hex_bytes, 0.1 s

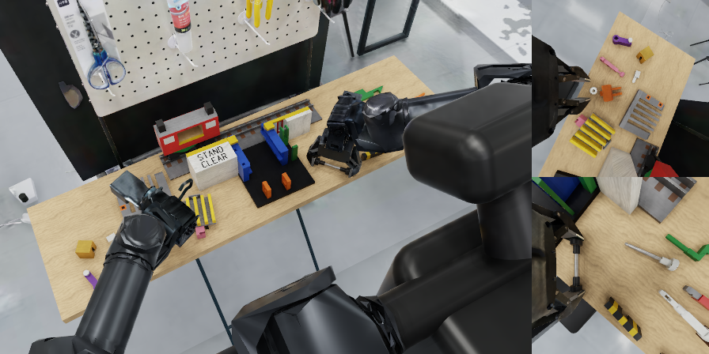R 170 979 691, 0 100 0, 94 0 -35, 92. L -212 913 446, -21 97 16, 59 0 81, 34. Camera 1080, 0 83 56, 100 0 0

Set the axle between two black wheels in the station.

7FF80080480080080000C8008008008038017E7C35
